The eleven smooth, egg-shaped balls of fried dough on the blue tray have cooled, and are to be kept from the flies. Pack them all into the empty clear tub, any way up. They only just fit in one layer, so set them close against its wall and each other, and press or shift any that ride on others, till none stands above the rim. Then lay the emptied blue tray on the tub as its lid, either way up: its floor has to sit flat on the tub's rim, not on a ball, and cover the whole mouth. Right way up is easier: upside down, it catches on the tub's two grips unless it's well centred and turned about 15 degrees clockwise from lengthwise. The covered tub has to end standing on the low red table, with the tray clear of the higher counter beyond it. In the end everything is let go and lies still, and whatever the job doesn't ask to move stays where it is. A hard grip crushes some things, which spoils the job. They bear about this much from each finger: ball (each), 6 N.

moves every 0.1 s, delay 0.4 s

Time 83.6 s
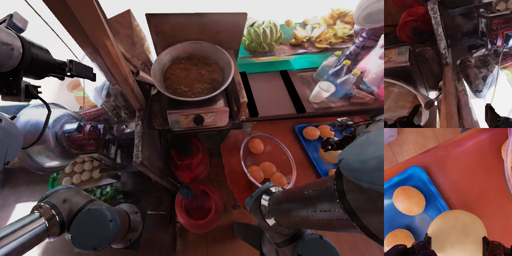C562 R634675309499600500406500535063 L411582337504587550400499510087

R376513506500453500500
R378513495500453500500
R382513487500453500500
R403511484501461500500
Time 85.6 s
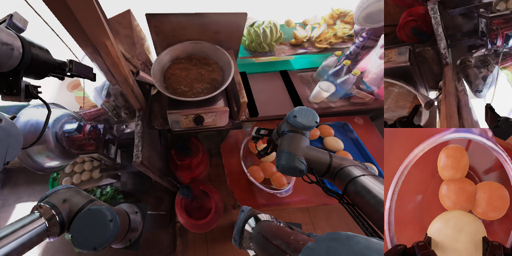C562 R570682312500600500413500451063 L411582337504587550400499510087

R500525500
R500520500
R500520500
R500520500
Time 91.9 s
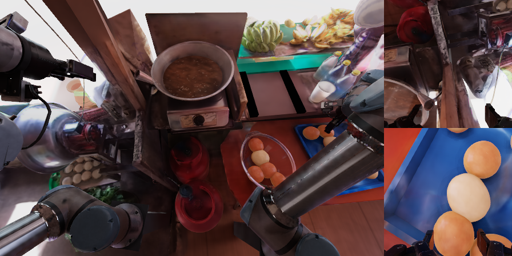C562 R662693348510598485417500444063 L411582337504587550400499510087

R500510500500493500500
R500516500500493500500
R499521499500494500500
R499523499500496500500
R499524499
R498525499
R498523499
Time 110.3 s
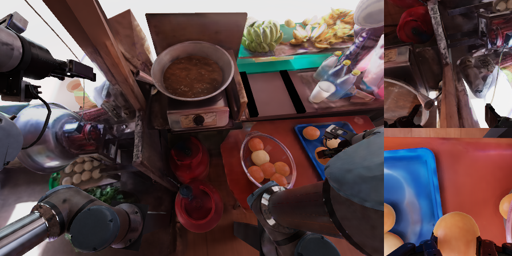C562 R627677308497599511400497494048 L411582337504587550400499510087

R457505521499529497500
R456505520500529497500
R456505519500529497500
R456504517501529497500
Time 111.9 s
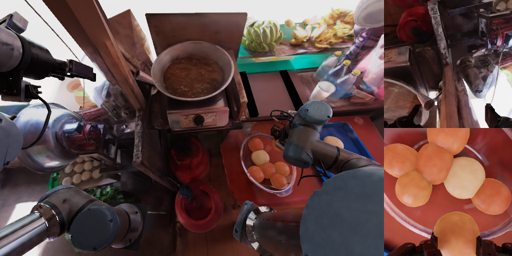C562 R588681324512599508433502574048 L411582337504587550400499510087

R493500501501505499500
R496500501501503499500
hold
hold
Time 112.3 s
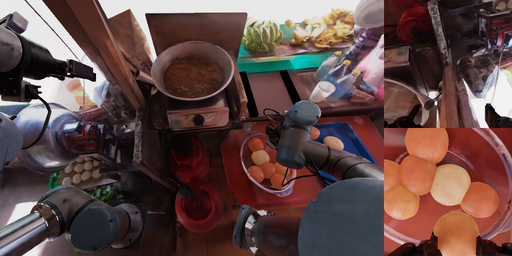C562 R582681324513599509441500581048 L411582337504587550400499510087

hold
hold
hold
hold
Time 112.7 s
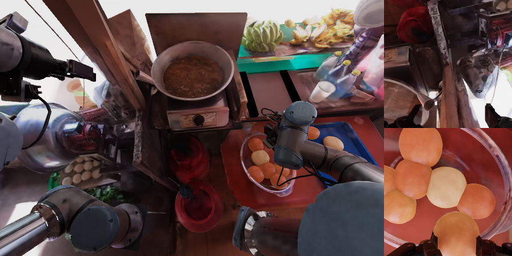C562 R581681325514598510444500583048 L411582337504587550400499510087

hold
R500506499
R501512499
R501517499
R501521499
R501523499
R501524499
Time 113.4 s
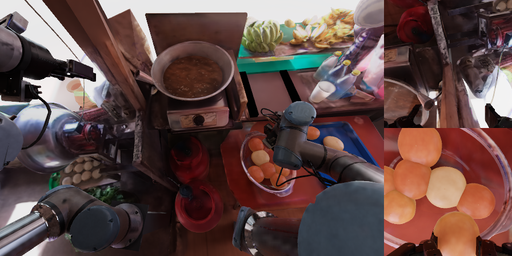C562 R581682325515598510444500583048 L411582337504587550400499510087

R501525499
R501519499
R501519499
R501520500
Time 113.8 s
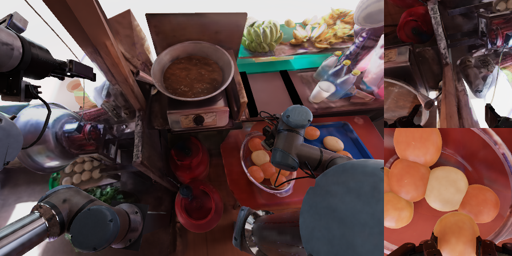C562 R581686325515598510444500583048 L411582337504587550400499510087

R501522500
R500523500
R500524500
R500520500
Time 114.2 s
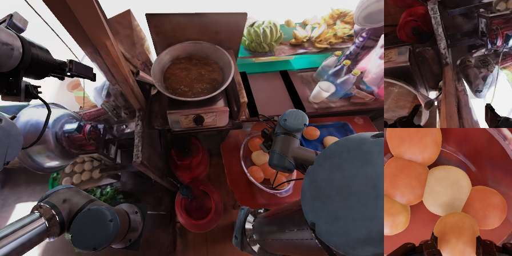C562 R581691324515598510444500583048 L411582337504587550400499510087

R500515500500501501506
R500509500500501501506
R500505500500501501506
R500503500500501500506
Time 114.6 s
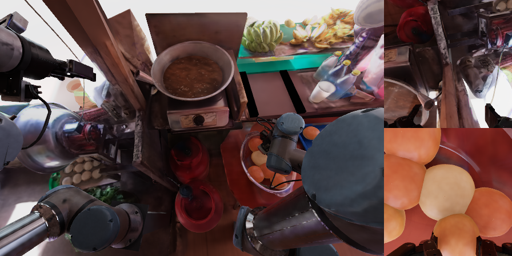C562 R581697324515598510444500583048 L411582337504587550400499510087

hold
hold
hold
hold
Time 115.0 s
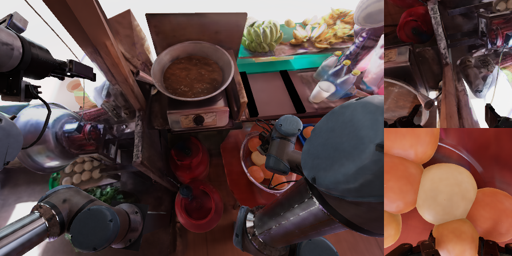C562 R581700324515598510445500583053 L411582337504587550400499510087

hold
hold
hold
R500487500
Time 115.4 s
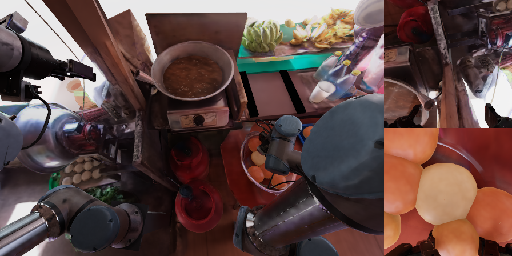C562 R581700324515598510445500584054 L411582337504587550400499510087

R500475500
R500457500
R501443501
R513432498500492500500
R525424495500484500500
R543426490500476501500
R557430486500471501500
R548449488500477500500
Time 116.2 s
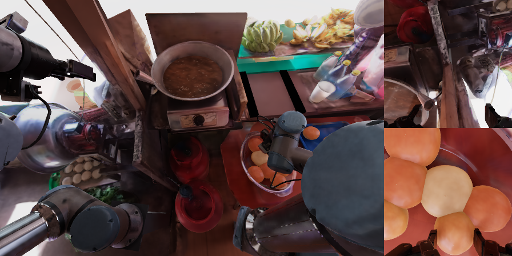C562 R581691324515598509445500583054 L411582337504587550400499510087

R535466491501484500500
R520481495501491500500
R510490497501495500500
R505495499
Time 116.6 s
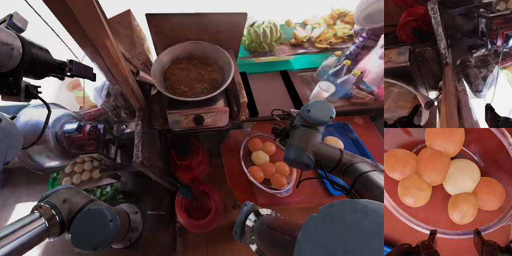C562 R589674322513599511432500573054 L411582337504587550400499510087

R503497500
R502498500
hold
hold
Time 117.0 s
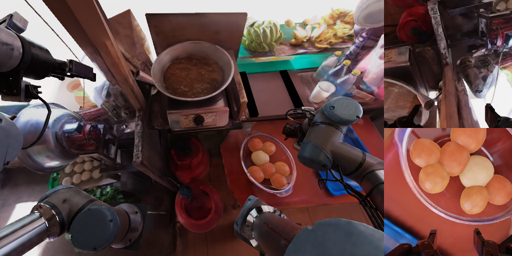C562 R596668321511598513424500565054 L411582337504587550400499510087

hold
hold
hold
R501501501
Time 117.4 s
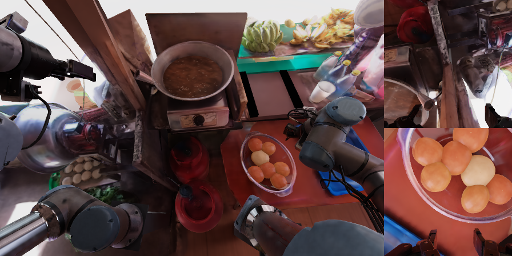C562 R597668320511598514424500564054 L411582337504587550400499510087

R508502503499499500500
R519503505499497500500
R532504507498494500500
R547506509498491500500
R561508509498489501500
R575511508498486501500
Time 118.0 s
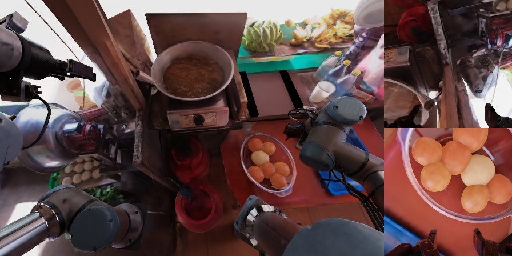C562 R597668321511598513424500565054 L411582337504587550400499510087

R587514504498485501500
R597517500499483501500
R606521493499482501500
R612524486500481501500
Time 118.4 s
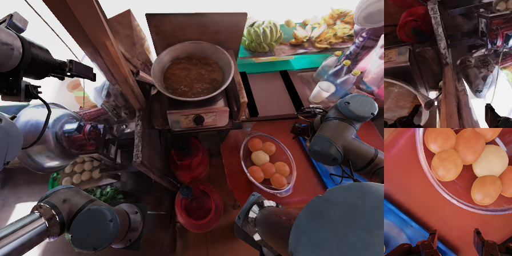C562 R607669323510599512420501560054 L411582337504587550400499510087

R615527478500481501500
R616530470501481501500
R614532462501481501500
R609534456502481500500
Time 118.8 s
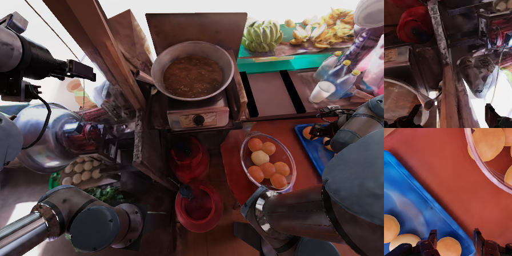C562 R629673324507599512412501548054 L411582337504587550400499510087

R602534451502482500500
R593534449502484499500
R581532450502486499500
R569528453502488499500
